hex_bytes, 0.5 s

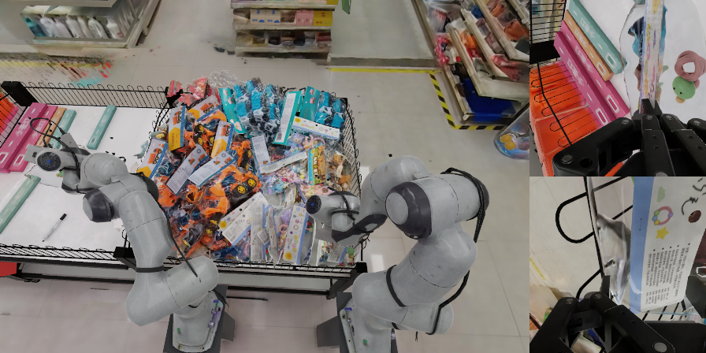R 365 1192 459, 60 80 7, -75 52 42, 74. L -956 1086 753, -54 66 53, 33 74 -58, 1. Camera 1343, -1 86 51, 100 1 0

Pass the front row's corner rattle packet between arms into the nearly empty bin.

8528938C97FF82F80528784C9929757D18137F4FFF
